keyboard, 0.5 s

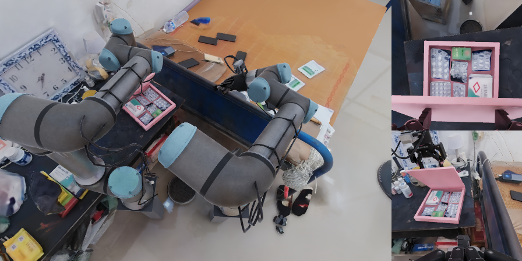R 108 776 629, -70 65 30, 52 18 83, 1. L -270 842 718, -1 100 0, -69 0 -72, 87. Camera 1042, 1 88 47, 100 -2 0

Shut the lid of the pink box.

R> x1 L> d41 f92 s39
